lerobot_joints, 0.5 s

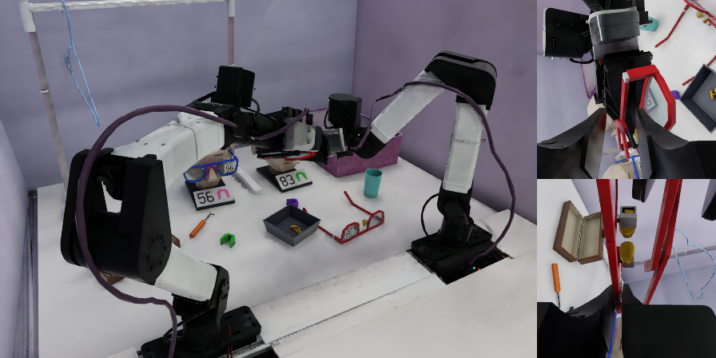R joints 35 94 38 54 -64 -72, 249 39 221, -17 99 0, 33 6 94, 4. L joints -44 53 50 -24 38 82, 170 37 283, 7 -93 -35, -46 28 -84, 29. Camera -466 417 610, 78 -39 -49, -45 -89 1
{"right_j1.pos": 35.4, "right_j2.pos": 93.5, "right_j3.pos": 38.2, "right_j4.pos": 54.1, "right_j5.pos": -64.4, "right_j6.pos": -71.5, "right_grip.pos": 4, "left_j1.pos": -44.1, "left_j2.pos": 52.6, "left_j3.pos": 49.7, "left_j4.pos": -24.1, "left_j5.pos": 37.8, "left_j6.pos": 82.3, "left_grip.pos": 31}

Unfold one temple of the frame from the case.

{"right_j1.pos": 35.3, "right_j2.pos": 93.5, "right_j3.pos": 38.2, "right_j4.pos": 54.1, "right_j5.pos": -64.1, "right_j6.pos": -71.7, "right_grip.pos": 0, "left_j1.pos": -37.1, "left_j2.pos": 61.7, "left_j3.pos": 65.4, "left_j4.pos": -32.4, "left_j5.pos": 43.6, "left_j6.pos": 67.6, "left_grip.pos": 32}
